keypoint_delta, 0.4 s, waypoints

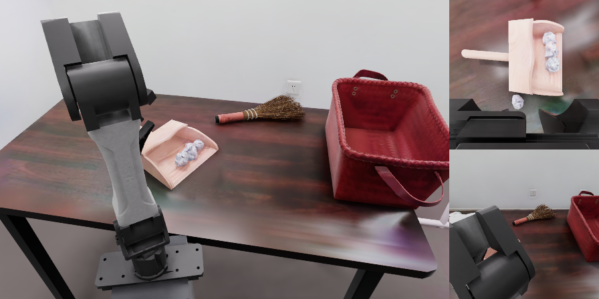R -248 487 586, 22 93 30, 82 -1 -57, 68. Camera 550, 0 62 79, 100 0 0

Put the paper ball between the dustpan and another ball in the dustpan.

R494518506505497502497498506
